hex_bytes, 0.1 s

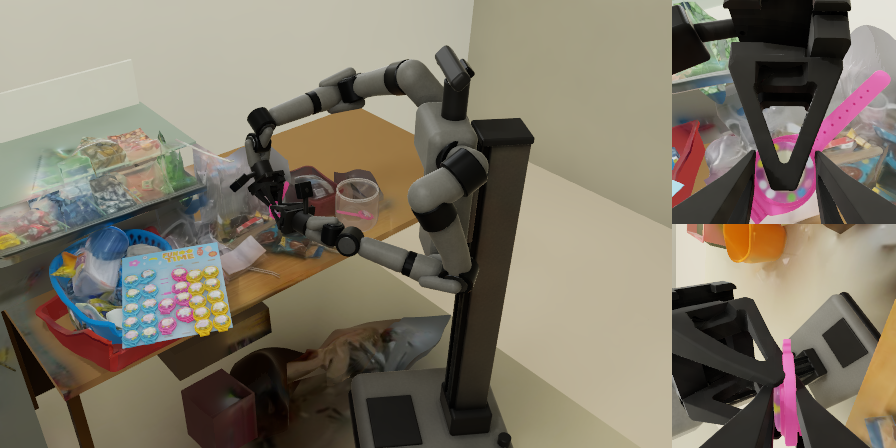R -162 1081 1655, 37 66 -66, -58 71 39, 10. L -157 1077 1651, -68 4 73, 72 24 65, 37. Camera 1322, 0 56 83, 100 0 0

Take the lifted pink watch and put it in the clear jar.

7F98078067F37F47FDFFF7E67F47FF8007FC8126E4
